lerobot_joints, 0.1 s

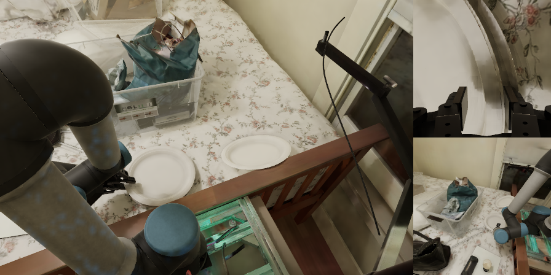R joints -157 -70 143 -146 -128 208, 285 99 58, 2 -66 -75, 0 75 -66, 31. Camera -200 -1 881, 55 -22 -80, -37 -93 0
{"j1.pos": -157.3, "j2.pos": -69.9, "j3.pos": 142.6, "j4.pos": -145.7, "j5.pos": -128.1, "j6.pos": 208.1, "grip.pos": 36}

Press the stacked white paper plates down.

{"j1.pos": -155.4, "j2.pos": -70.5, "j3.pos": 141.0, "j4.pos": -142.3, "j5.pos": -127.6, "j6.pos": 210.3, "grip.pos": 36}
